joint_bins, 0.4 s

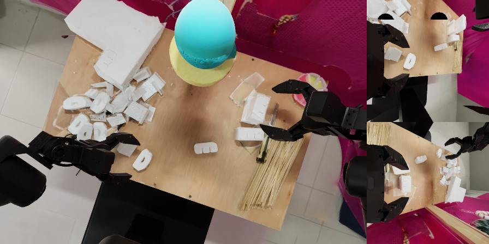R joints -24 -58 26 -108 -10 30 78, 438 -209 134, 0 57 -82, 100 -1 0, 96. L joints 32 49 -12 -150 -16 45 -60, 175 96 53, 4 -57 -82, -100 -8 0, 92. Camera 309 -18 749, 3 2 -100, 32 -95 0

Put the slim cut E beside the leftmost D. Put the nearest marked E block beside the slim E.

178 117 93 91 104 160 78 238 121 119 119 128 126 134 132 126
